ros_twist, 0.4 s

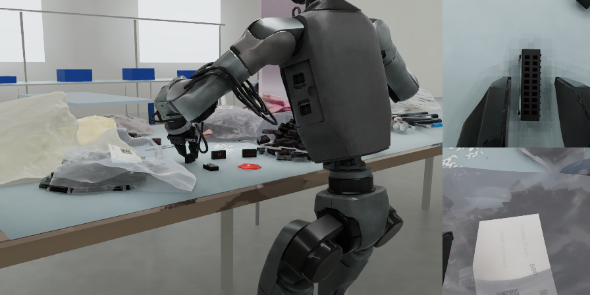R 243 -272 184, 73 33 -60, 40 -92 -2, 82. L 308 125 21, 25 -52 -82, -88 -47 3, 25. Camera -640 752 242, 78 -60 -18, -61 -79 0

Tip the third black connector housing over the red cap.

right_twist: {linear: {x: 0.000, y: 0.000, z: 0.000}, angular: {x: 0.00, y: 0.00, z: 0.00}}
right_gripper: {position: 0.082}
left_twist: {linear: {x: -0.002, y: -0.001, z: -0.001}, angular: {x: -0.01, y: 0.02, z: 0.01}}
left_gripper: {position: 0.011}
